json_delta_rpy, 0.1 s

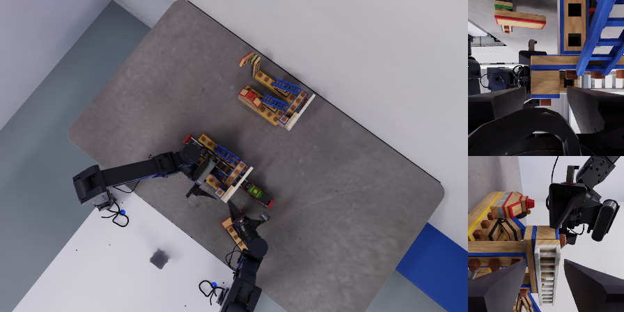R 289 -92 158, 36 93 0, 0 0 100, 45. L 297 -33 171, -1 -94 -34, 100 -2 1, 48. Camera 296 -116 1526, 10 9 -99, 61 -79 -1

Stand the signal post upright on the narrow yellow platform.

{"right": {"position": {"x": -3.0, "y": -6.1, "z": 0.2}, "rotation": {"roll": -2.3, "pitch": -3.6, "yaw": -0.3}}, "left": {"position": {"x": -0.7, "y": 0.8, "z": -1.1}, "rotation": {"roll": 0.2, "pitch": 0.4, "yaw": -0.1}}}
